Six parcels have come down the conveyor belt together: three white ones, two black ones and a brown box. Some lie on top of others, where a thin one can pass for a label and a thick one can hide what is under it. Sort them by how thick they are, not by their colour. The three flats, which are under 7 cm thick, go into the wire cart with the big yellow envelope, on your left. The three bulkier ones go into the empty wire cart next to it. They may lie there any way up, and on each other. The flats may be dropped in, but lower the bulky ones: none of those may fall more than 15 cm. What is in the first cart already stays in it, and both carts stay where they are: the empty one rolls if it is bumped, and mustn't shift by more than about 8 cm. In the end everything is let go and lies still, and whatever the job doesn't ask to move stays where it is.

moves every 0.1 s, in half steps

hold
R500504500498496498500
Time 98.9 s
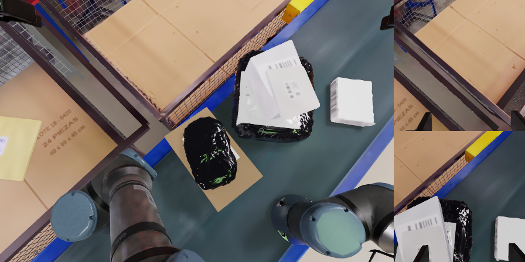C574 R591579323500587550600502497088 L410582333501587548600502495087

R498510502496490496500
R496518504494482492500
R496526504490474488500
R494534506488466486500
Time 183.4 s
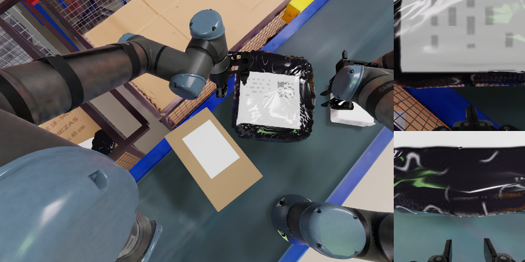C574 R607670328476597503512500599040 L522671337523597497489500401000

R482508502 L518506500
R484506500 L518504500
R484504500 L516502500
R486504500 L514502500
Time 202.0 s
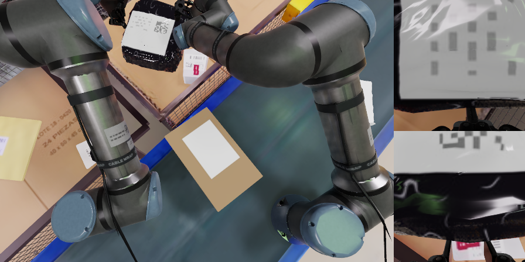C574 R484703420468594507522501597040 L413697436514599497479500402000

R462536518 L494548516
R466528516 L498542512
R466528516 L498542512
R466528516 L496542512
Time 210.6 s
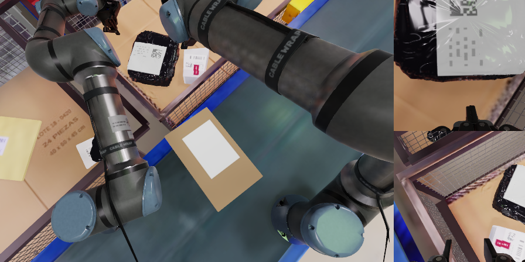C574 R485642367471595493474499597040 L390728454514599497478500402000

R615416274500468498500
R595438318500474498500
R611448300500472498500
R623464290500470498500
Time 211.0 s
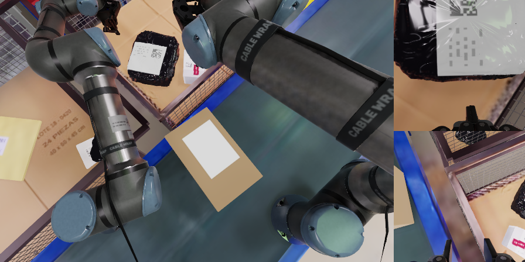C574 R498633343472596489463500593040 L390728454514599497478500402000

R637480277500468498500
R611490322500476498500
R613504324500476500500
R611518334500476500500
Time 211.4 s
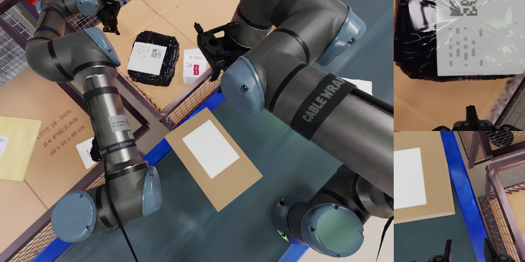C574 R512631320474596487453500588040 L390728454514599497478500402000

R613528336500476500500
R609534344500476500500
R597538362500478498500
R578536388498482498500
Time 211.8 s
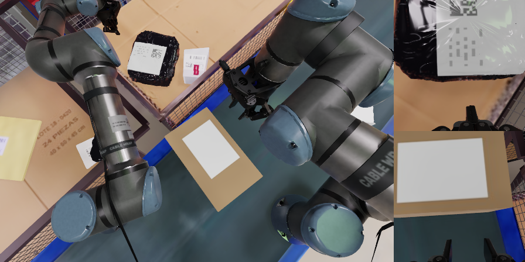C574 R525634301476596484444500583040 L390728454514599497478500402000

R558530420498486498500
R538522450498492500500
R522514470
R512508484
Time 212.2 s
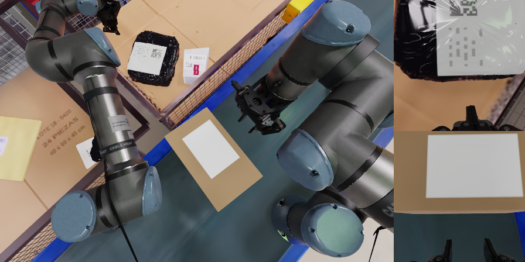C574 R530637294477596483441500581040 L390728454514599497478500402000

R506506492
R504504496
R502504498
hold
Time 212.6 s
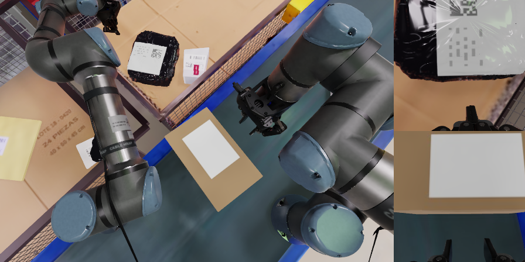C574 R531637293476596482441500580040 L390728454514599497478500402000

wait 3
L504492500500498502500
L516470502
L536438502502494502500
L564398502502492502500
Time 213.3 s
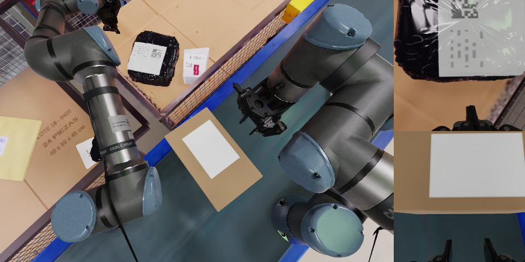C574 R531638293476596482441500580040 L391724455513599497479500402000

L590354498502488502500
L620312490502486502500
L646274477502482502500
L620316476502486502500
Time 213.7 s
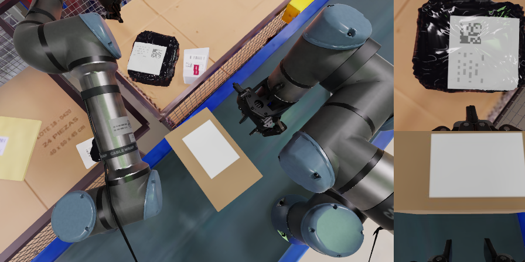C574 R531638293476596482441500580040 L404704454512599499485501401000

L638294461502484502500
L656272439502480502500
L628316444502484502500
L652288419502482502500
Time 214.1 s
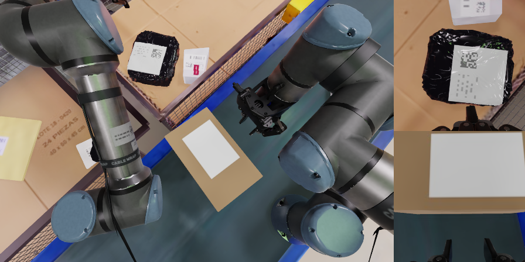C574 R531638293476596482441500581040 L421679449512599501492502400000

L612344434502486500500
L638312403502482500500
L662284367502480500500
L634322384502482500500
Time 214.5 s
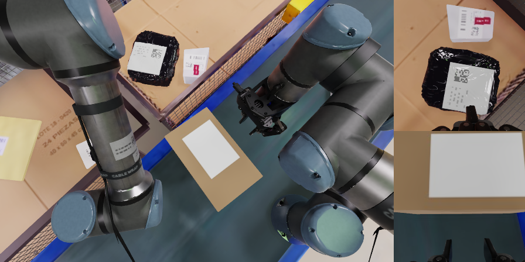C574 R531637293476596482441500581040 L437656438511599502499503400000

L655300347502480498500
L612356380502484500500
L631334342502482498500
L598378376502486498500
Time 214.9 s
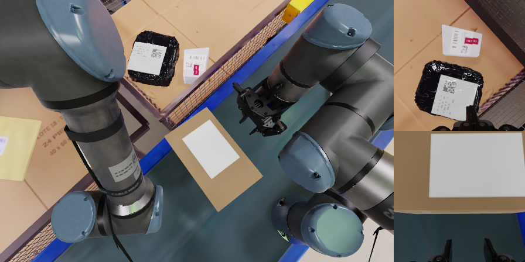C574 R531637293476596482441500581040 L451637425511599504506504400000

L617354330502482498500
L629342288504478498500
L605374320502482498500
L611368284504480496500
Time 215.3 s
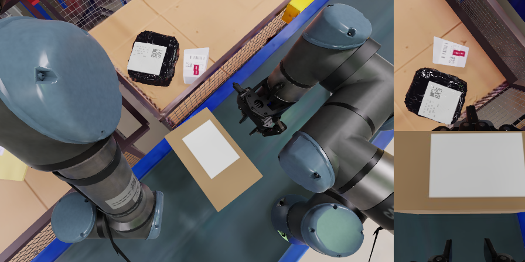C574 R531637293476596482441500581040 L467617402512599507514505401000

L577408338502484498500
L581404302502482496500
L583406274502480496500
L565428312502484496500
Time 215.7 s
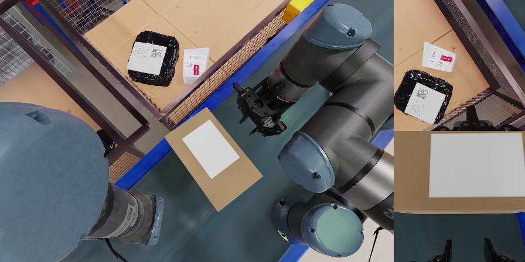C574 R531637293476596482441500581040 L477605379512599509522506403000

L563432288502482496500
L557442280502482494500
L551450266502480494500
L543460266502480494500
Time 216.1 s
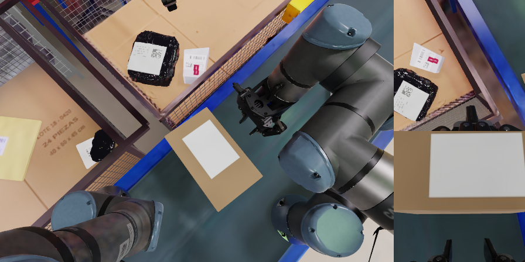C574 R531637293476596482441500581040 L484597353514598511529507405000

L533472280500482494500
L525484310500484494500
L517494346500486496500
L510498388500490496500
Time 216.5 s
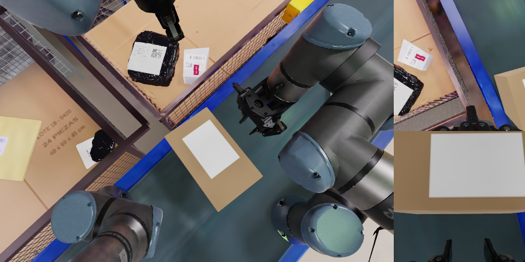C574 R531637293476596482441500581040 L487594329515598513536506407000

L506502428500494498500
L502502458
L500504478
L500504490
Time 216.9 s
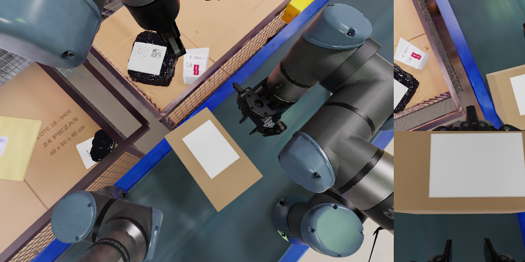C574 R531637293476596482441500581040 L488594323516598513538506408000

L500504496
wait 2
L500504486
L502514450500496498500
L502528400500490496500
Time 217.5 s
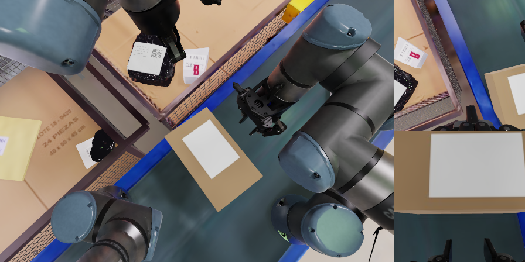C574 R531637293476596482441500581040 L488595320516598513538506408000

L501552342500486494500
L497580292502480492500
L489612256502476490500
L489596304502480492500
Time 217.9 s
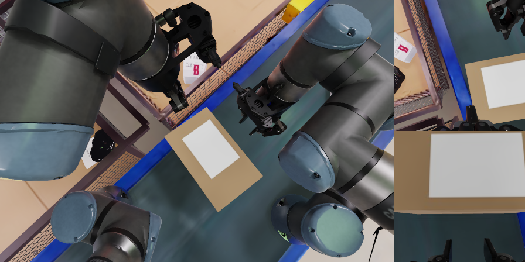C574 R531637293476596482441500581040 L488603298517597515545505411000

L479620300500480490500
L473640306500478490500
L467660306498478488500
L473632350500482490500
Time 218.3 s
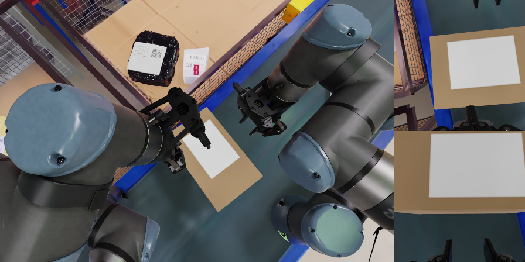C574 R531637293476596482441500581040 L485616277520597516552504415000

L472634368500484490500
L476620392500486492500
L482600418500488492500
L488572444498492494500
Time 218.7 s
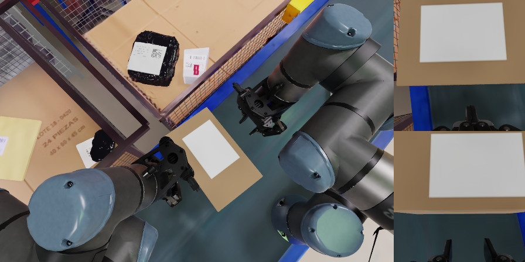C574 R531637293476596482441500581040 L482633260522596517558501419000

L492544468500494496500
L496522484
L500510492
L500504496
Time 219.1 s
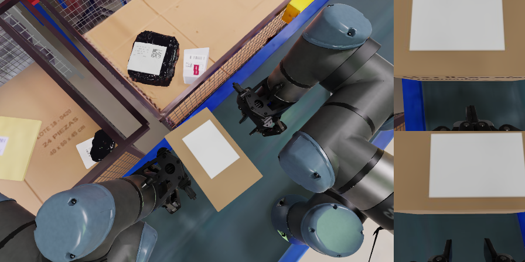C574 R531637293476596482441500581040 L481637257523596517560500420000

hold
hold
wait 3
R500512498 L500510502
R502524498 L502522502
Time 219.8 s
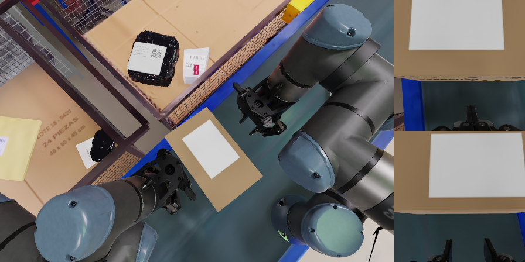C574 R531638293476596482441500580040 L481638256523596518560500420000

R502534498 L502534502
R504542498 L502542500
R504546498 L502548500
R504548498 L502550500500502500500
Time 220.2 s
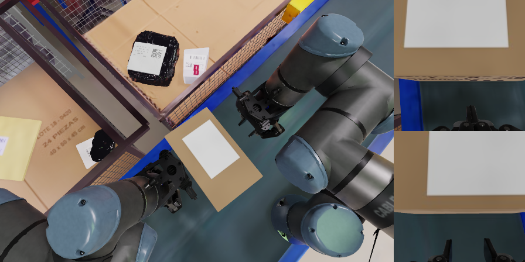C574 R531642293476596482441500580040 L482641257523596518560500420000

R504550498 L502550500
R504550500 L502550500
R504542500 L502542500
R500540498 L506538502
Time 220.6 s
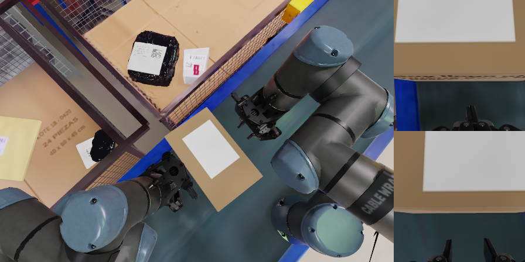C574 R531647293476596482441500580040 L482647257523596518559500420000

R498536494 L508536504
R494534492 L510534504
R494532492 L512532506
R490524490 L514524508
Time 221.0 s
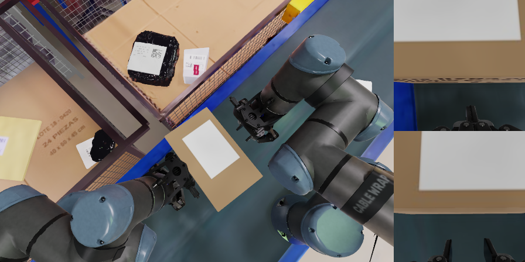C574 R531651292476596482441500580040 L483651257524595518559500419000

R486518488 L516516510
R484510488 L518510512
R484506486 L518506512
R484504488 L516504512
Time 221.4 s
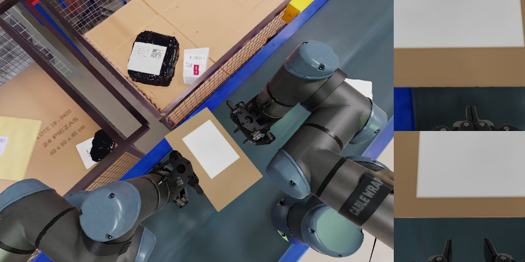C574 R529653291476596482441500580040 L485653259524595518559500419000

R486502488 L514504510
R486502490 L514502510
R488500490 L512500510
R488500492 L512500508
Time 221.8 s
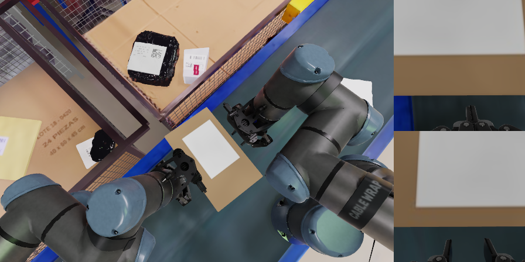C574 R527654289476596482441500580040 L486654260524596518559500419000

R490500492 L512498508
R490500494 L510498508
R492500494 L510498508
R492500496 L508498506
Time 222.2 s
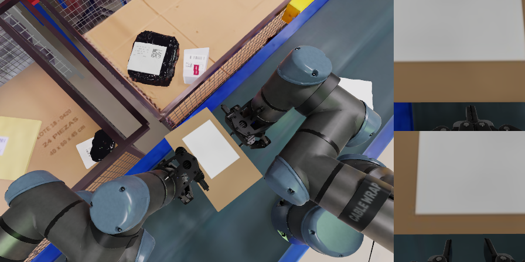C574 R526654289476596482441500580040 L488654261524596518559500419000

R494500496 L508498506
R494500496 L508498506
R494500496 L508498506
R494500494 L508500506
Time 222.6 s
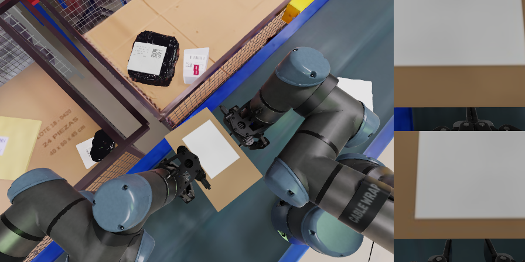C574 R525654288476596482441500580040 L488654261524596518559500419000

R494500494 L508500506
R494500494 L508500506
R494500496 L508498506
R494500496 L508498506
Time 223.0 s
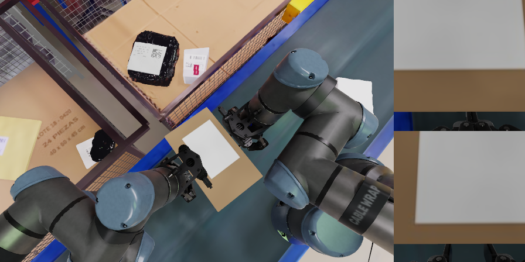C574 R525654287476596482441500580040 L489654262523596518559500419000

R494500496 L506498506
R496500498 L506498504
L504498504
L502498502
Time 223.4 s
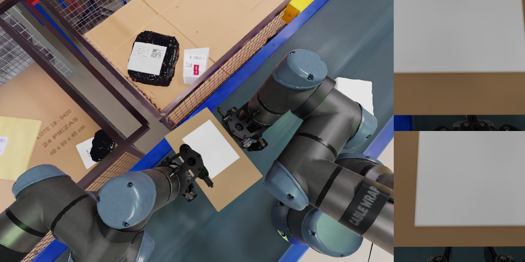C574 R524654287477596482441500581040 L490654262523596518559500419000

L502498502
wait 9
R498500498 L504498504
R496500496 L506498504
R496500496 L506498504
R496500496 L506498504
R496500498 L504498504
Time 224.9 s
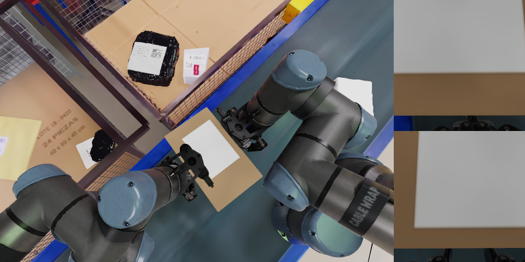C574 R524654287477596483441500581040 L490654262523596517559500419000

L506498504
L506498504
L506498504
L504498504
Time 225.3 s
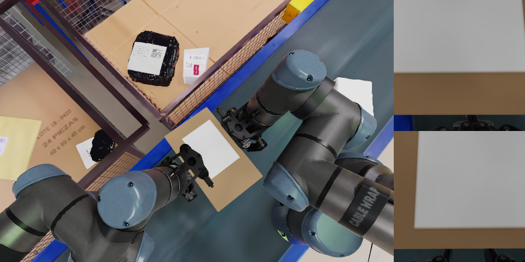C574 R524654287477596483441500581040 L490654262523596517559500419000

L506498506
L506498506
L506498504
L504498504
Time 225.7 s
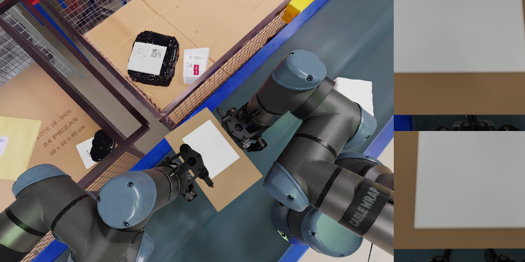C574 R524654287477596483441500581040 L490654262523596517559500419000

L506498506
L506498506
L504498504
L504498504
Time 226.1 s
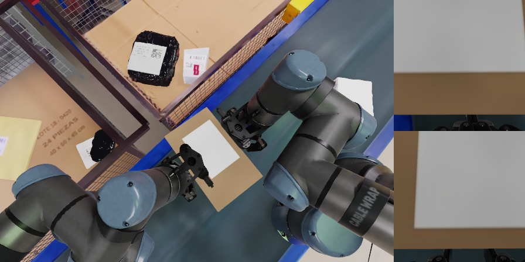C574 R524654287477596483441500581040 L490654262523596517559500419000

L506498506
L506498506
L506498504
L504498504
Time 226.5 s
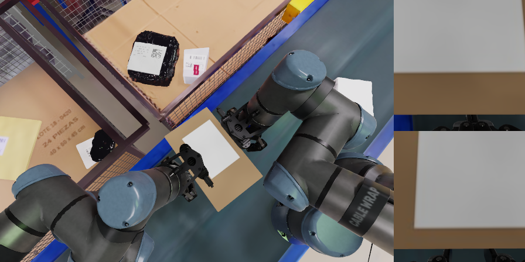C574 R524654287477596483441500581040 L490654262523596517559500419000

L506500506
L506500506
L506500504
L504500504
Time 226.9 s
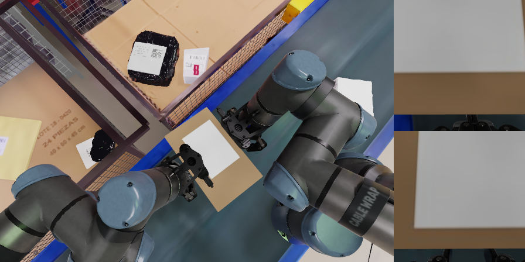C574 R524654287477596483441500581040 L490654262523596517559500419000

L506500506
L506500506
L504500504
L506500504
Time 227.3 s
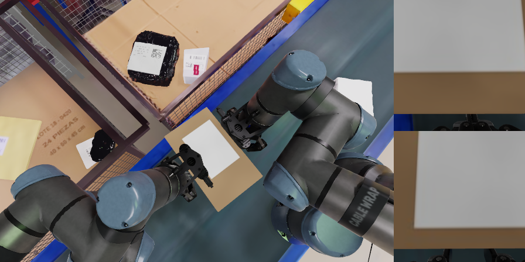C574 R524654287477596483441500581040 L490653262523596517559500419000

L508500506
L506500506
L506500504
L506500504
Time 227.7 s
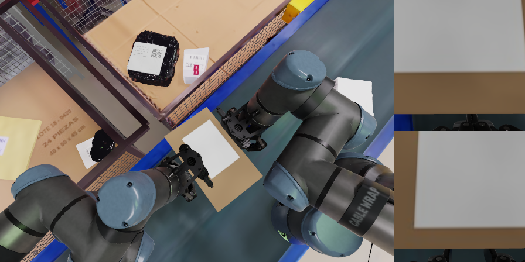C574 R524654287477596483441500581040 L490653262523596517559500419000

R496496496 L508496506
R494494496 L508494508
R494482496 L508480506
R496470496 L508470506
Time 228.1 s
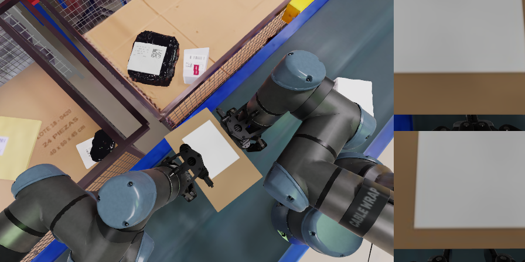C574 R524654287477596482441500581040 L490653262523596517559500419000

R496458498 L510458508
R494450498 L508450508
R492446498 L506446506
R492444498 L506442506
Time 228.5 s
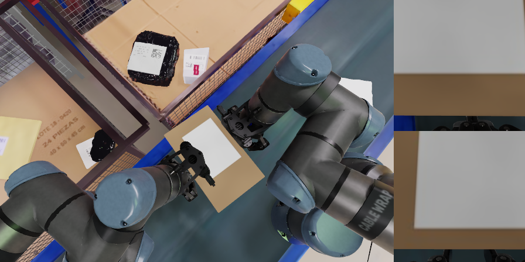C574 R524649287478596482441501581040 L490649262523596517559500419000

R492442498 L506440506
R492444498 L506442506
R492456498 L506454506
R492468496 L506466506
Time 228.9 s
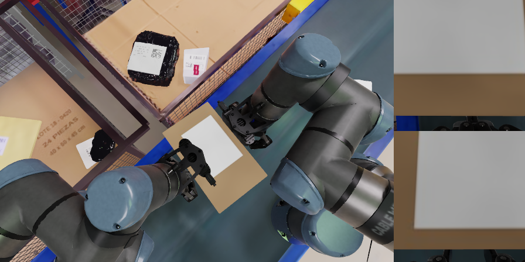C574 R524644287478596483441501581040 L490644262523596517559500419000

R492478496 L506476506
R492486496 L506484506
R492488496 L506486506
R492490498 L506488506
